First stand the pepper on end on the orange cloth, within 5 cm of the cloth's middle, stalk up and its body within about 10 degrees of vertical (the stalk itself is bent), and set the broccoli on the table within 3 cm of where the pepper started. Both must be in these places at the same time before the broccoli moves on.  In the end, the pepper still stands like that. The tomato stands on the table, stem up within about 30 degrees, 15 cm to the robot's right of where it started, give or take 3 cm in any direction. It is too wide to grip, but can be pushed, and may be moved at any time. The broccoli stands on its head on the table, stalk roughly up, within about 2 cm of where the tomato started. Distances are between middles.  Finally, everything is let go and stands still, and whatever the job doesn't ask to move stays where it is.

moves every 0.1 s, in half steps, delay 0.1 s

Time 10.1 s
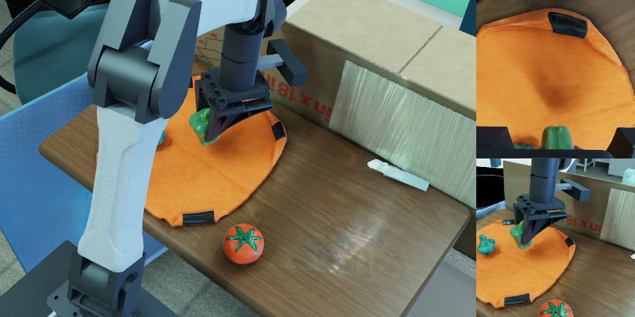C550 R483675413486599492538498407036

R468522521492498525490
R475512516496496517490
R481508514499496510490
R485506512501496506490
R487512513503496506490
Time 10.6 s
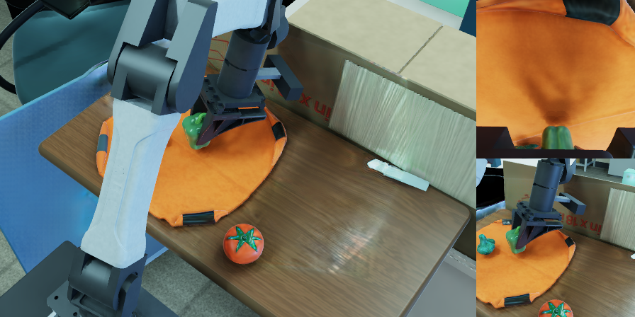C550 R480680414474596487537497407036

R489518513503496506490
R491520513502494504490
R491522515502494504490
R493518515502494502490
R495514515504494500490
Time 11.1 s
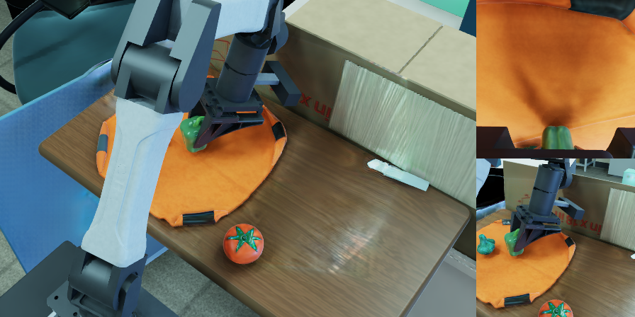C550 R478682414471594485536496407036

R496508517506494499490
R498504516508494499490
R498504516508494499490
R498504516508494497490
R499504514506496497490
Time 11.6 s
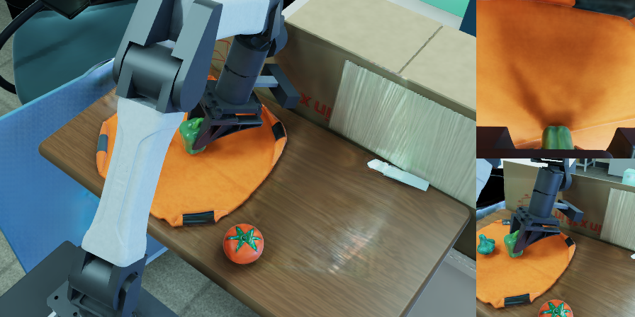C550 R478683415470594485537496407036

R501502512504496498490
R503502508
R502502504
hold
hold
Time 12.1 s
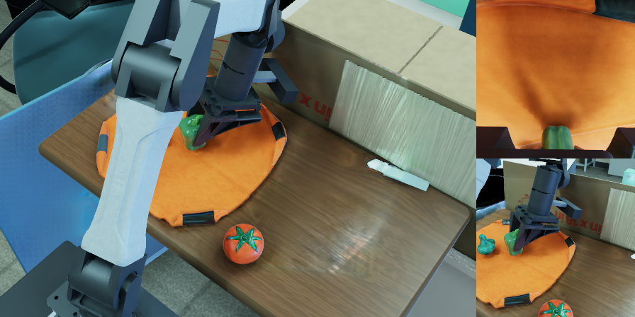C550 R478683417472595487539499408036

R500502496
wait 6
R500502498500500500534
R500502498500500500534
R500502498500500500532
R500502496498500500512
hold
hold
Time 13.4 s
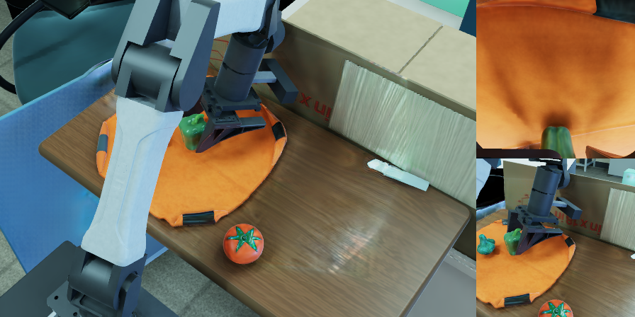C550 R478683417472595487539499408069

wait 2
R502474498504494498500
R504448500509488493500
R502436500519478488500
R503426506528470481500
R501422508536464476500
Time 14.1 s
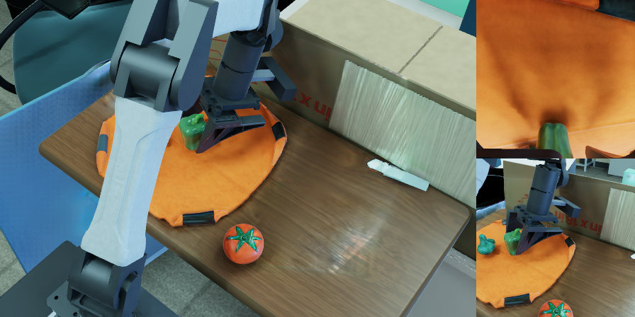C550 R478681416474596486544499410069

R499428508538462474500
R497442506538462474500
R497452506538462476500
R493456507538462476500
R489456511540462474500
